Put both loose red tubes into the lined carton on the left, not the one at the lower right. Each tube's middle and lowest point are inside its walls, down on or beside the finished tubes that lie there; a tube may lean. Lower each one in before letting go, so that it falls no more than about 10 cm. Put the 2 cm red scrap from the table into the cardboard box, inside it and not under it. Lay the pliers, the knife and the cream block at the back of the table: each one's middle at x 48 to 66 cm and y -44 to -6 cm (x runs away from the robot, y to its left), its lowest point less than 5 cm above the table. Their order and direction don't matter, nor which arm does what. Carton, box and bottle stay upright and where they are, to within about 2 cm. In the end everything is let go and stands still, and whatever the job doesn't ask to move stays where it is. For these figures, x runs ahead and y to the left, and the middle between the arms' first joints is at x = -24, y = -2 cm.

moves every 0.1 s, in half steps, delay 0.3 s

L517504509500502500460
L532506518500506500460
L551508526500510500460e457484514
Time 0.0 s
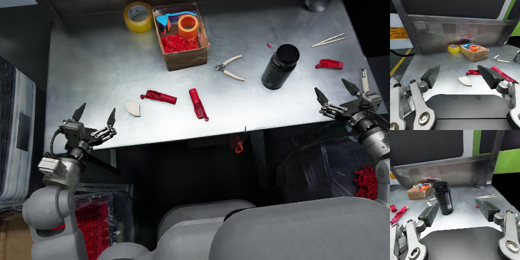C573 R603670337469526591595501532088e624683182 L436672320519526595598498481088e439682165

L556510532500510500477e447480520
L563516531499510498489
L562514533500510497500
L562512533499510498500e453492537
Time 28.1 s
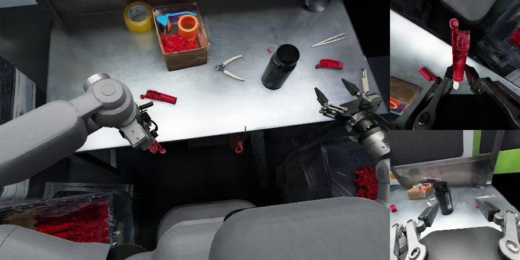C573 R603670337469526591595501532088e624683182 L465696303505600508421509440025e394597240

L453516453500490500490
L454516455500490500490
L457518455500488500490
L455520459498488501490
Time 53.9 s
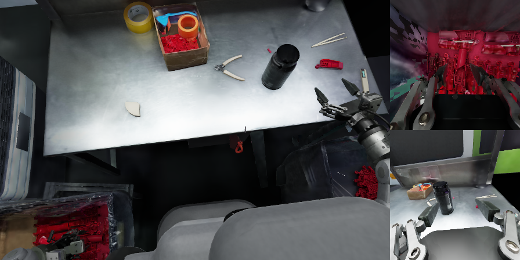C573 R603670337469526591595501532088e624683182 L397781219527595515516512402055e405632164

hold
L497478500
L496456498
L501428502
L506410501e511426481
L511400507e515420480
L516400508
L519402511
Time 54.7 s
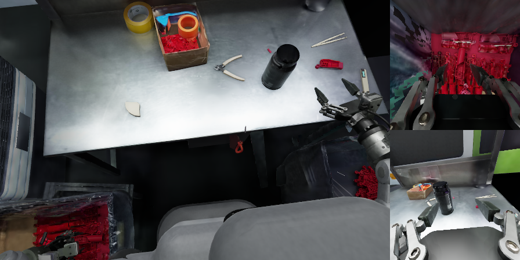C573 R603670337469526591595501532088e624683182 L396770219526595515516511402055e407625161

L520400515
L520410515e524436486
L517420512e521438494
L511456504
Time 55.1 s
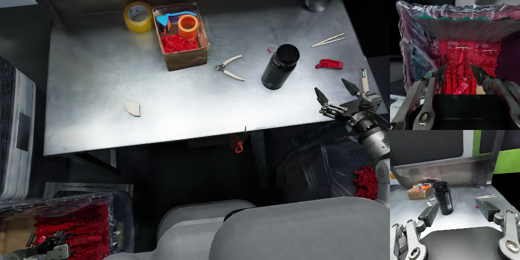C573 R603670337469526591595501532088e624683182 L398750220526595515517511402055e412612156

L506486501
L506498501
L506498501
L506498501
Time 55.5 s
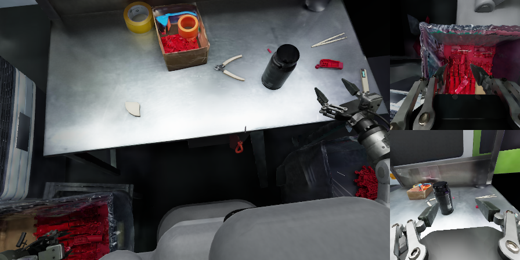C573 R603670337469526591595501532088e624683182 L400738221526595516516512402055e416603153

hold
hold
hold
hold
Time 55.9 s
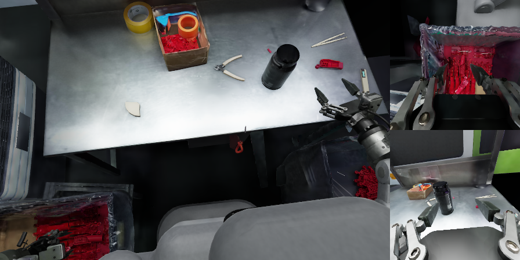C573 R603670337469526591595501532088e624683182 L401737222526595516516512402055e416603153

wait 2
R507508509496506498460
R516518520493510495460
R518522529489514493465e546484525
R525528534485518491484e557480536
R521534532483516488494
R520530535486516488500
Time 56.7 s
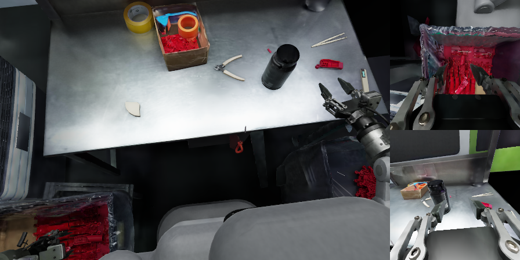C573 R606672340476530592597500526055e626682185 L401737222526595515516512402055e416603153

R525534534483518485500e607420561
R526538533480518488500e604414576
R529538533478518485500
R536536535476520483500
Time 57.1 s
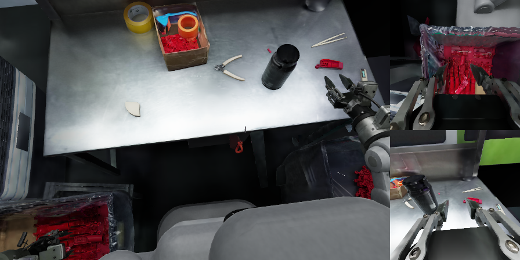C573 R613678347492542591599495511044e640675194 L401737222526595515516512402055e416603153

R539532536476518483500e565414614
R545530534475518484500e555408614
R555526528473518486500
R560520524476516489500
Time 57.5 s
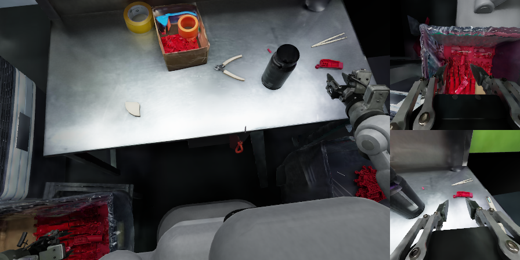C573 R621686353510556582599487497044e657659212 L401737222526595515516512402055e416603153

R565514515481510495500e522414547
R568512505482508499500e519412521
R575510494484506502500
R572510488489502509500
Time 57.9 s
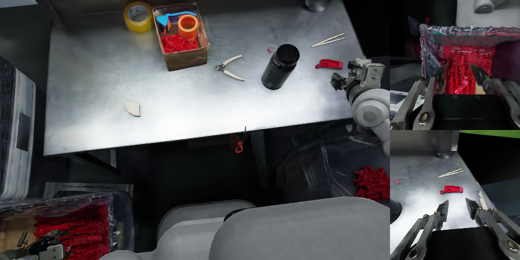C573 R631693357523570568597479489044e665644229 L401737222526595515516512402055e416603153

R575510479492500512500
R571510474493498513500
R555510479495498509500e504454463
R555508476496500511500e500460462
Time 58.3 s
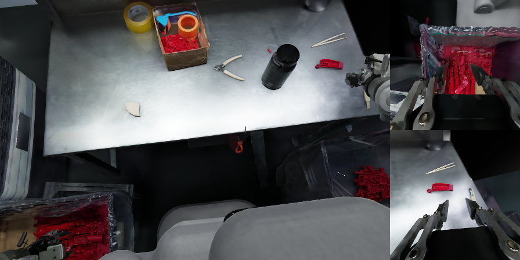C573 R643695356521577561598483488044e667631228 L401737222526595515516512402055e416603153

R553508476497500510500
R545506480498500507500
R536504484498500507500
R521502491
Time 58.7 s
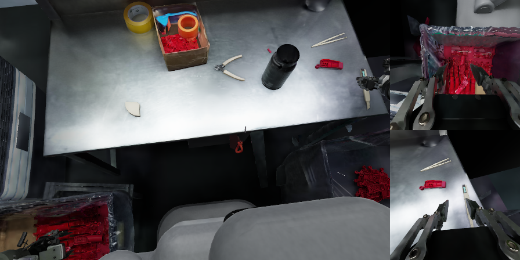C573 R651696353512579559599491491044e668623221 L401737222526595515516512402055e416603153

R519502492
R515500493500500503500
R518500493499500506500
R521502491
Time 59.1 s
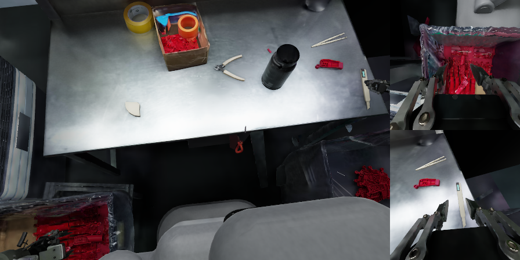C573 R657696350509580559600495492044e668620217 L401737222526595515516512402055e416603153

R519502492500500503500
R517500492501498504500
R513500494
R510500497
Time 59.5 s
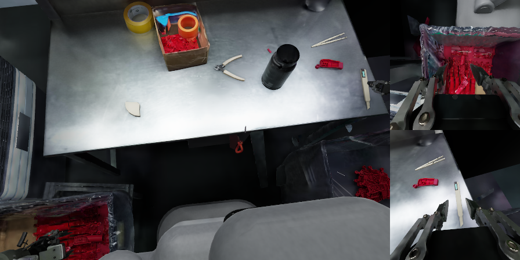C573 R659697349506581559600498492044e667619215 L401737222526595515516512402055e416603153

hold
hold
hold
hold
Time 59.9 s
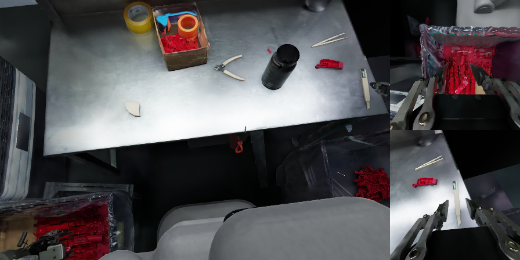C573 R661697348504580559600500493044e667619213 L401737222526595515516512402055e416603153

R501514504507502499500
R502528509514502499500
R501554504514502499500
R501566507516502500500
R497562505507500499500
R500554503
R500536510
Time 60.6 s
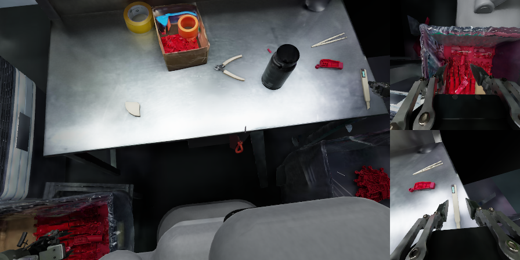C573 R662701352506572569600500491044e667619213 L401737222526595515516512402055e416603153

R501532507
R500520503498500501460
R499510498498500501460e500508500
R500504497500500500467e499508496
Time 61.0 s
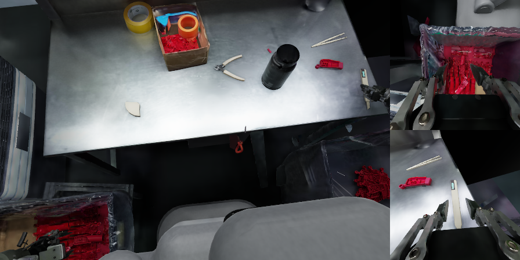C573 R662710354507571570600499491044e668618217 L401737222526595515516512402055e416603153

R500500500500500500483
R499500498500500500483
R499500498500500500483
R500476500
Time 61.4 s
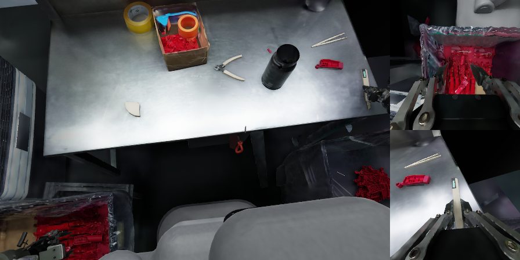C573 R662712354506571570600499491017e668619218 L401737222526595515516512402055e416603153

R500452500
R499422506
R498408507
R498438507
R498474507
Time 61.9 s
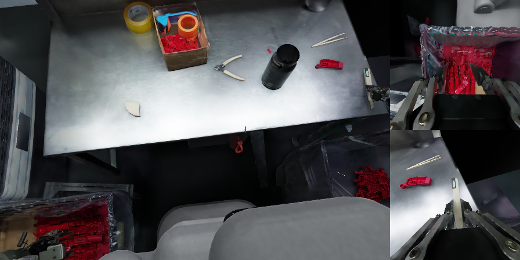C573 R662708353506572569600499492017e668619216 L401737222526595515516512402055e416603153

hold
hold
R486498514
R474500528498498501490
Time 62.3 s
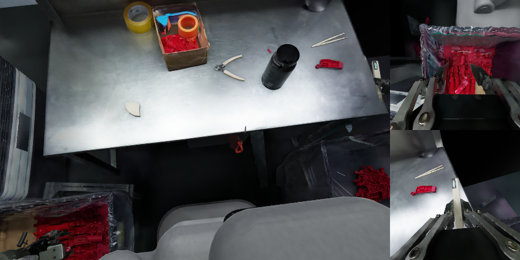C573 R662697354507572570600499491017e667620213 L401737222526595515516512402055e416603153

R456500545500492503490
R457500552500492500490
R456502553
R452502556500494500490
R452502556500492500490
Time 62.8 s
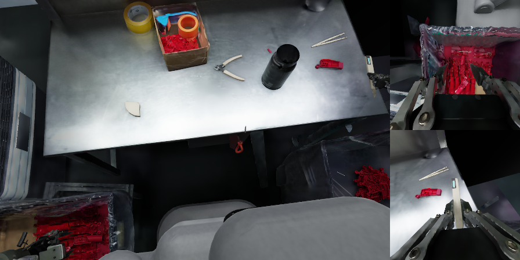C573 R657697360504572569600500494017e668620220 L401737222526595515516512402055e416603153

R456500553
R456500553501496502490
R452500556501494502490
R454502555500494500490
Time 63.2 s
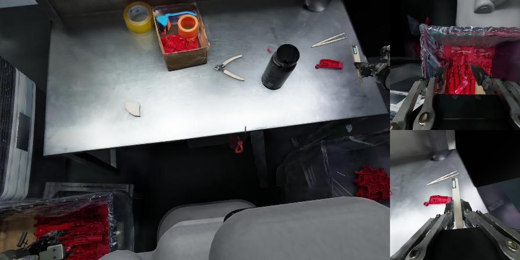C573 R647697371502572569600500498017e668620232 L401737222526595515516512402055e416603153

R456504553
R456504553500496500490
R454504552500494500490
R454504552
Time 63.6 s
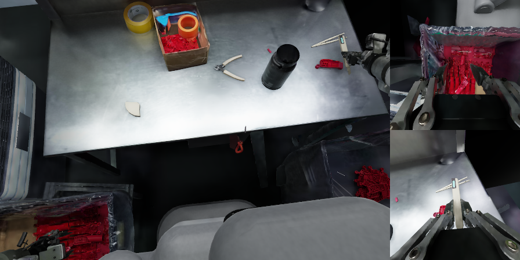C573 R638697382499572570600501501017e666619244 L401737222526595515516512402055e416603153

R454504552500496500490
R453502553
R456500553502496499490
R454500555
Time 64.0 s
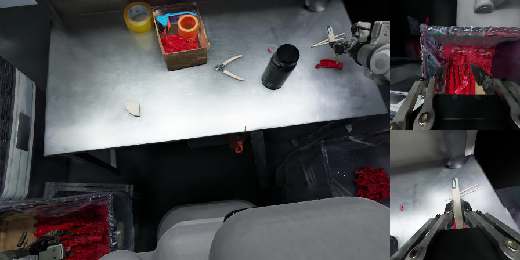C573 R629698392496572569600501505017e662619257 L401737222526595515516512402055e416603153

R454502555500498500490
R452500556500496500490e463486563
R454500555e460484560
R460506552
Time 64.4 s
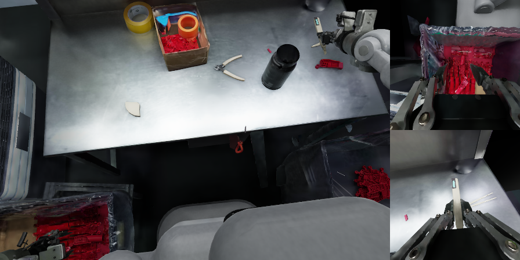C573 R619698402495572569600500507017e657619268 L401737222526595515516512402055e416603153

R463514547
R478514527
R492526516
R500532513
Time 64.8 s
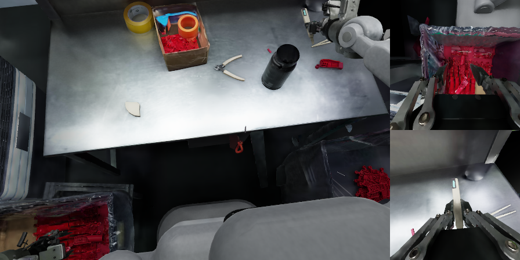C573 R610699413494572570600500509017e650617279 L401737222526595515516512402055e416603153

R497536510499498498490
R498530507
R499520506
R500518503
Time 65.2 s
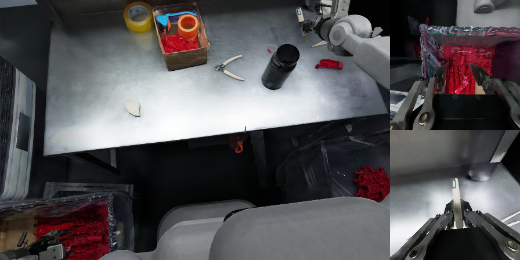C573 R608704417494572570600500509017e646619284 L401737222526595515516512402055e416603153

R500516503e492494509
R502518503e490492510
R502514506
R502512506
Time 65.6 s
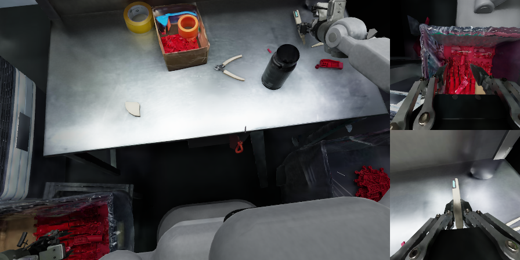C573 R607708418493572569600500509017e644620286 L401737222526595515516512402055e416603153

R500510503
R500510500500500500520
R500504500500500500520
R500502500500500500517
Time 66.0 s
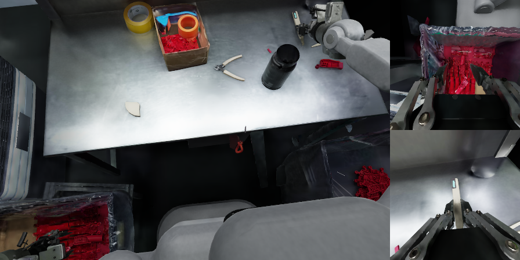C573 R607710419494572569600500509017e643620287 L401737222526595515516512402055e416603153

R500502500500500500506
hold
hold
hold
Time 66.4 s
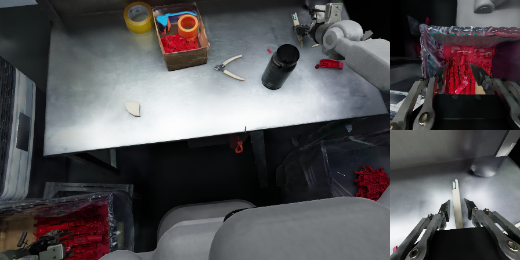C573 R607711419494572570600500509035e643620287 L401737222526595515516512402055e416603153

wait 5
R501474492
R502446486
R491432479496492498500
R476432473493482498500
R462454471489474496500
R458480470484470492500
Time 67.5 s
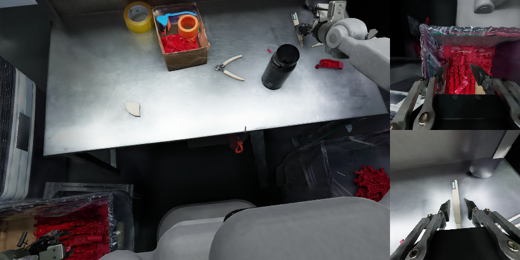C573 R608706416493573568599499510036e645617285 L401737222526595515516512402055e416603153

R455492469483468491500e477452519
R456490471483468491500e467442523
R464490470483470488500
R462490469483470488500
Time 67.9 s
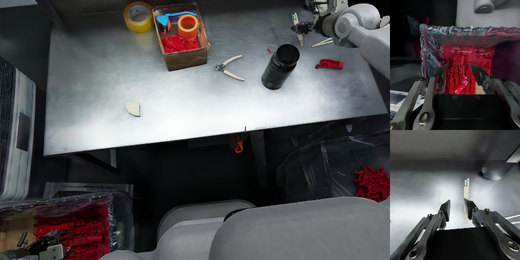C573 R599700409483580558595498530036e645611284 L401737222526595515516512402055e416603153

R457494468480470488500
R459496471483472488500e439442533
R482494487491484489500
R490500487493488491500
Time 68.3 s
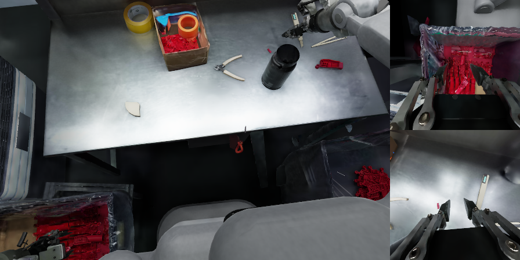C573 R589700401477588541585498552036e638603289 L401737222526595515516512402055e416603153

R483504482490484490500
R476504483490484490500e445462524
R484500490492488493500e445460518
R494500492494492492500
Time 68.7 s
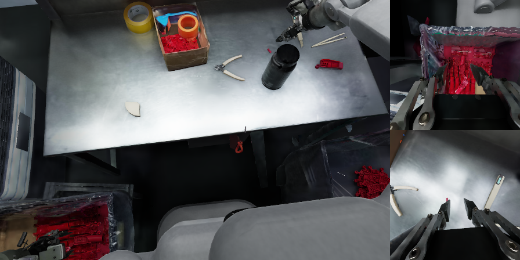C573 R583700396477593529577499564036e629595294 L401737222526595515516512402055e416603153

R499502493497494492500
R492502493496494495500
R491500492495494497500e453472512
R492502493495494494500e444468514
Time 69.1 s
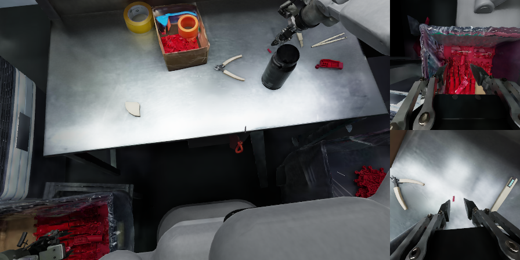C573 R580701394479595522572500569036e621590297 L401737222526595515516512402055e416603153

R503500495497494490500
hold
Re488494502
R502496503e491494502
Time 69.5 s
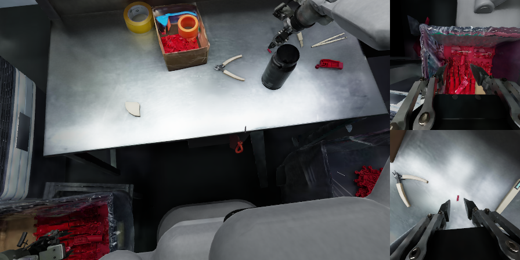C573 R577702391481597518569500573036e613586300 L401737222526595515516512402055e416603153

R502496503
R501496502
hold
hold
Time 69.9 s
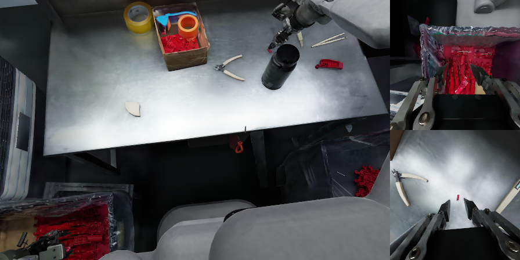C573 R577702391482597517568500573036e611585300 L401737222526595515516512402055e416603153

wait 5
R501506502500500500488
R504512502500498500488
R504512502500498500491
R503514500e469492506
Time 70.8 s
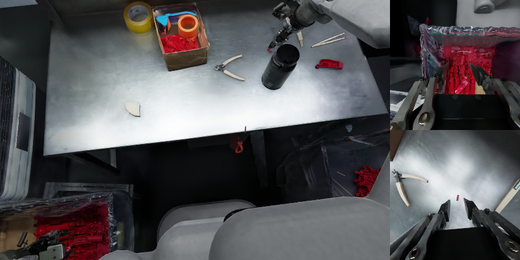C573 R577702391482597517568500573034e611585300 L401737222526595515516512402055e416603153

R501516502e463488509
R511512501
R507510502
R502514503
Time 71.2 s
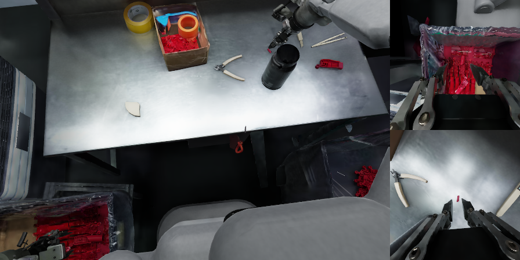C573 R577704391481597517567500574024e609585301 L401737222526595515516512402055e416603153

R501514502e473498508
R498514501e468496508
R506514501
R504512502
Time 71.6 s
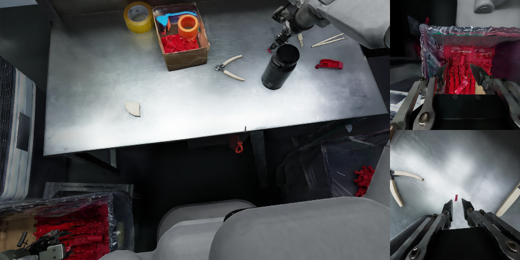C573 R578706392481597517567500574024e606585302 L401737222526595515516512402055e416603153

R501514502
R498516501
R497514502e478504507
R496514501e475502507
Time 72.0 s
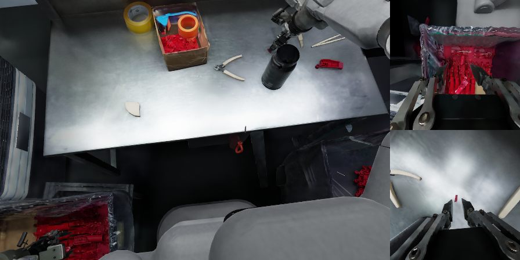C573 R578709392482597517567499574024e602585303 L401737222526595515516512402055e416603153

R501514502
R501514502
R498512501
R498510501
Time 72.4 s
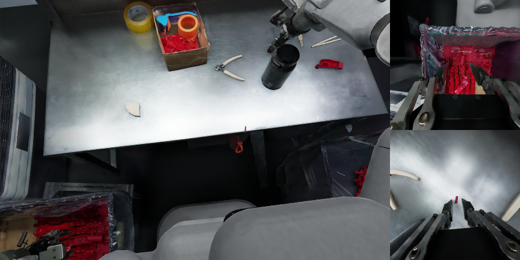C573 R578711392482597517567499574024e600586304 L401737222526595515516512402055e416603153

R500500500
R500500500
hold
hold
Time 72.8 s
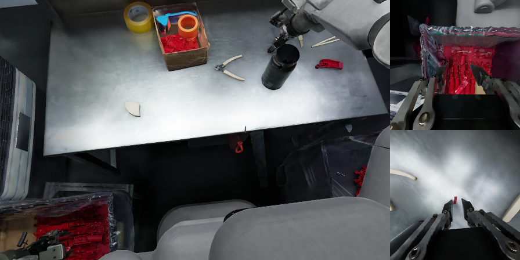C573 R578712393482597517567499574024e599587305 L401737222526595515516512402055e416603153

R500506500
R500508500
R499508498500500500494
R499506498500500500494
R499506496500500500487
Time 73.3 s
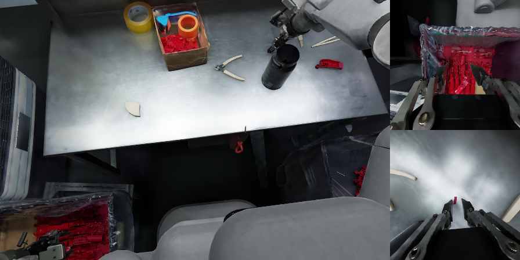C573 R578712393482597517567499574024e599587305 L401737222526595515516512402055e416603153

R498506494498500501489
R495506494498500501491
R498504497500500500493
R498504497500500500495
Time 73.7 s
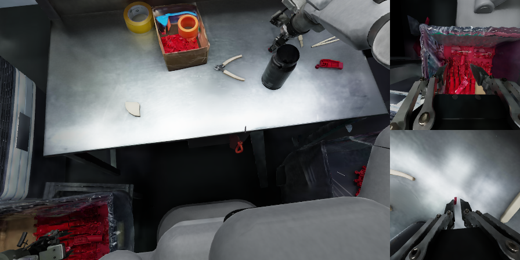C573 R579712394483597518567498574016e599587305 L401737222526595515516512402055e416603153

R498502497498500501495
R498502497498500501495
R499502498500500500495
R499482498500500500504
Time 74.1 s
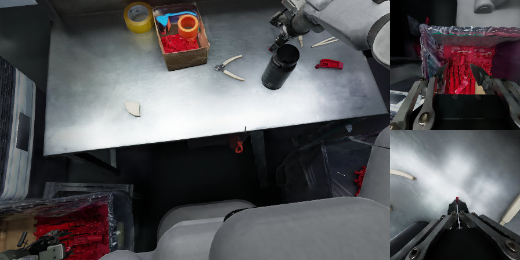C573 R578713393482597518567499574006e599587305 L401737222526595515516512402055e416603153

R499462498
R500434503
R500416503
R500444503
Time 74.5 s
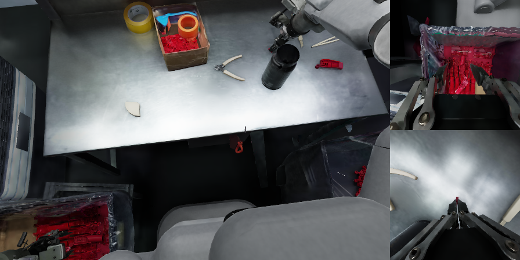C573 R578711392482597517567499574006e599586304 L401737222526595515516512402055e416603153

R498480504
R500502497
R500504497
R500502497
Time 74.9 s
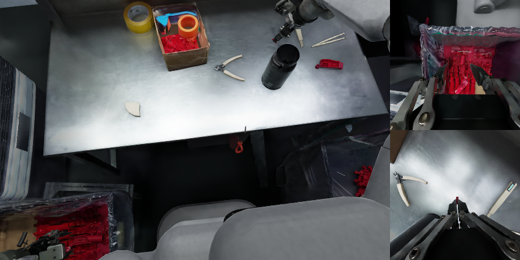C573 R578699393482597518567499574006e600579301 L401737222526595515516512402055e416603153

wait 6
R479498499500502503500
R459496500502504506500
R437490501503506510500
R426486500503508510500
R423484503504508512500
R419484501504506512500
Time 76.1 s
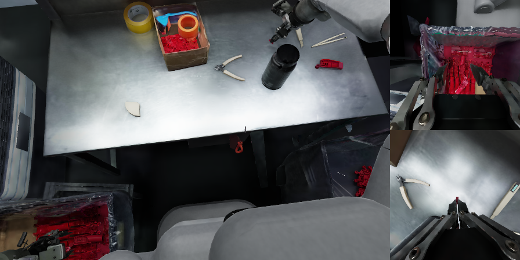C573 R574699393480596519569500572006e599579301 L401737222526595515516512402055e416603153

R424484501503506510500e478486497
R423484500504506512500e476486499
R424484501506508511500
R428486499503508510500
